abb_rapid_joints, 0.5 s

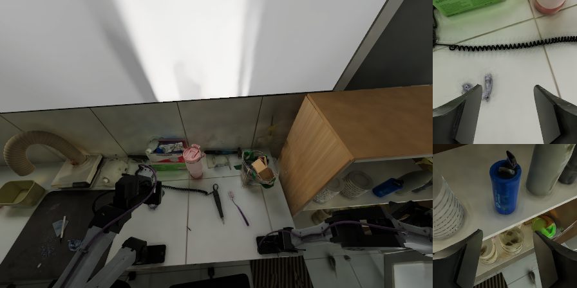R joints -100 106 85 -23 -68 -42, 68 -771 205, 87 -43 -26, -44 -90 0, 65. L joints -18 45 44 -40 0 0, 228 234 174, 73 -24 -64, -32 -95 1, 65. Camera -84 -42 884, 62 -2 -79, -7 -100 -3
T_ROB_R: MoveAbsJ [-100.2,106.4,85.2,-22.8,-68.2,-41.7], vmax, fine, tool0;
T_ROB_R: g_MoveTo 64.7;
T_ROB_L: MoveAbsJ [-18.3,44.5,44.2,-39.8,0.1,-0.2], vmax, fine, tool0;
T_ROB_L: g_MoveTo 65.3;

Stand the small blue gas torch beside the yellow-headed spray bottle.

Stop;
